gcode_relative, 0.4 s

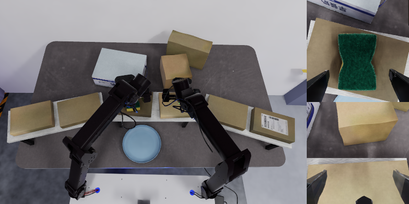R 431 -157 196, 62 1 -79, 2 -100 0, 92. L 383 63 220, 39 3 -92, 20 -98 5, 83. Camera -13 0 1041, 42 -4 -91, 0 -100 4

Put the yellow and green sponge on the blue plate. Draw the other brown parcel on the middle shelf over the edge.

T1 G91 G1 X58.2 Y-1.9 Z-29.9 A0.0 B0.1 C-0.5 S91.8
T2 G91 G1 X14.4 Y3.4 Z-41.0 A2.1 B3.1 C0.2 S82.1
